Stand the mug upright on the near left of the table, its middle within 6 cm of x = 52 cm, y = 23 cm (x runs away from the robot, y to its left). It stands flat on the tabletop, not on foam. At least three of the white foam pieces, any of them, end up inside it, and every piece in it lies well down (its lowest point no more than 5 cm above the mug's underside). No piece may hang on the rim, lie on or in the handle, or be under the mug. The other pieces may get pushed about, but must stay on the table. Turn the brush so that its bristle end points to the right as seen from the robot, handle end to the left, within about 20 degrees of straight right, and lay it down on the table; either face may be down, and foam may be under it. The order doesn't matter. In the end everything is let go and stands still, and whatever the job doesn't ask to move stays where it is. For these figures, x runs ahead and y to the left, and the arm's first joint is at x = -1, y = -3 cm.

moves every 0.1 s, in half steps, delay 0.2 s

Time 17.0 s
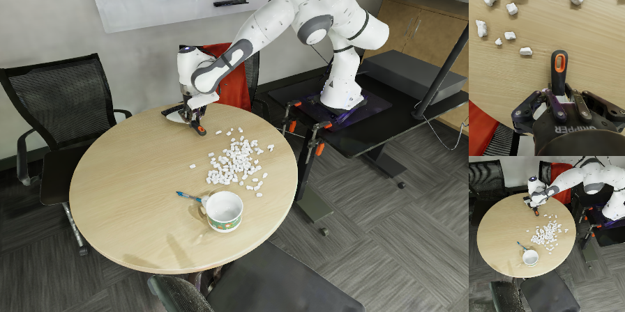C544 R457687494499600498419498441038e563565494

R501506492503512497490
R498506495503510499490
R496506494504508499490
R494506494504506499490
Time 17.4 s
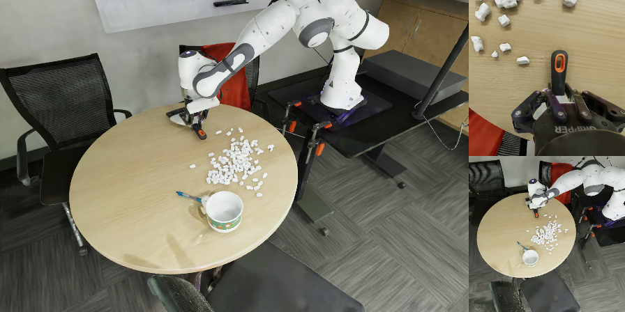C544 R459690493500600498415499447038e563567492

R492506493504504499490
R492506493
R494504494
R494502494
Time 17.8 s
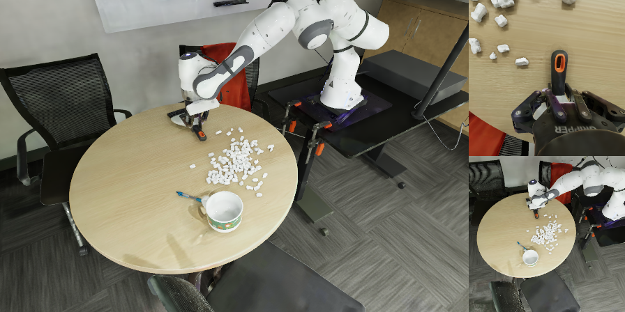C544 R459691493500600499414499448038e563567492

R494500494
R494500494
R494500494
R496500494
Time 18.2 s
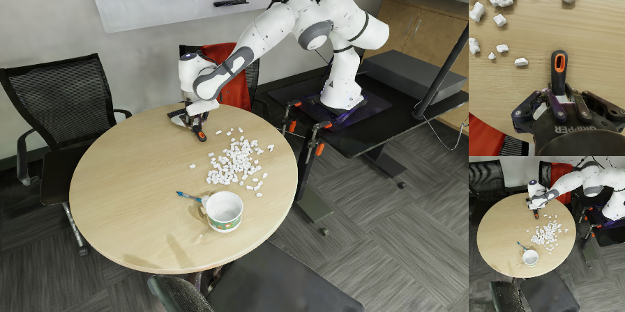C544 R458691492500600499414499449038e563568492

hold
hold
R504500499
R504500501
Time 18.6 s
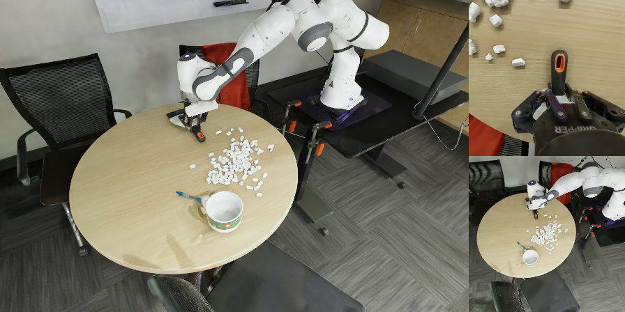C544 R457691492500600500414500449038e563569492

R504500501
R504500501
R504500501500500500519
R504500501500500500519
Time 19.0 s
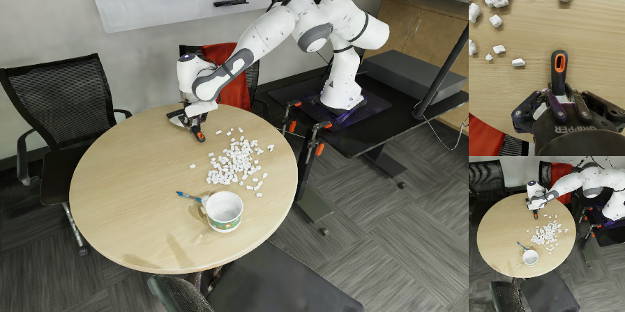C544 R457691492500600500414500449038e563570491

R504500501500500500519
R504498501500500500512
R502496501
R502496501
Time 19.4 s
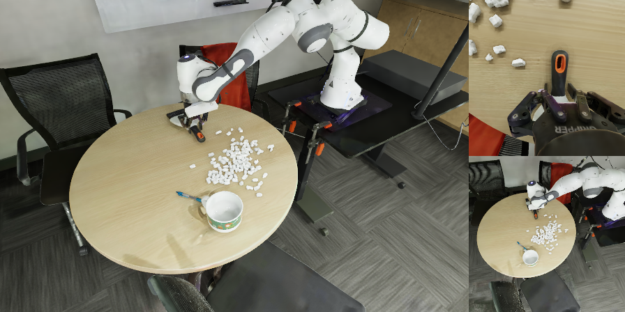C544 R458692492500600500414500449057e563570491

R502496501
R502496501
R502496501
R502496501
R502496501
R502496501
R502466501
R502436501
R505414480498486499500
R513404462499474497500
